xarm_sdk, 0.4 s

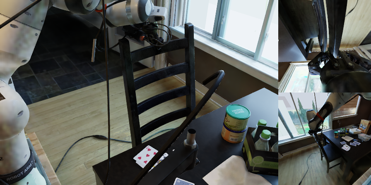R 723 299 205, 37 2 -93, 2 100 3, 29. Camera 12 -609 738, 46 69 -56, 83 -56 0
arm.set_servo_cartesian([722.7, 298.9, 204.9, 178.2, 21.7, 178.0])
arm.set_gripper_position(284)

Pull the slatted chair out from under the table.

arm.set_servo_cartesian([725.8, 360.8, 228.1, 174.0, 23.0, 176.2])
arm.set_gripper_position(0)
